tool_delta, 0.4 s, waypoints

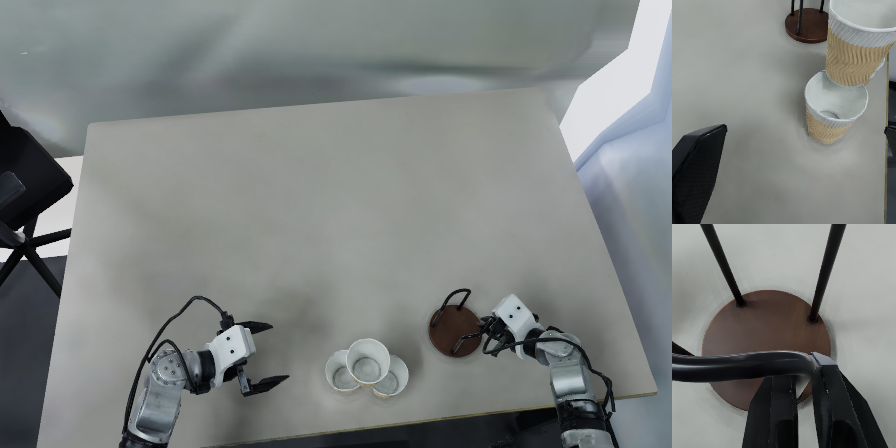R 256 970 301, -56 64 53, 68 -1 73, 6. L -115 855 220, 82 49 30, 35 -1 -94, 81. Camera 1042, -2 88 47, 100 2 0

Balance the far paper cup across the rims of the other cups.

R498499500500500500526 L500500500500500500501
